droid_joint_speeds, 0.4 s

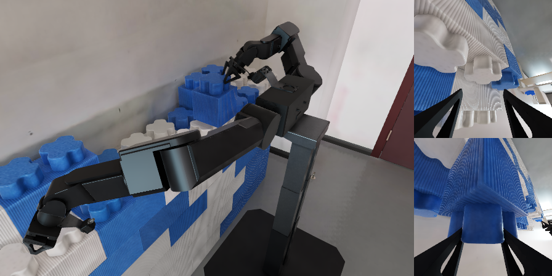R joints -117 51 86 -143 60 50 -50, 316 -111 1172, 49 44 -75, -66 75 1, 55. L joints 5 -105 -33 67 -61 -12 39, 317 778 1037, 38 38 -84, -69 72 1, 66. Camera -274 885 1640, 47 -68 -56, -82 -57 0

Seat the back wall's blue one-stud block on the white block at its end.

[-0.21, 0.98, 0.27, 0.08, 0.39, -0.70, -0.48, 0.60, 0.00, 0.00, 0.00, 0.00, 0.00, 0.00, 0.00, 0.32]
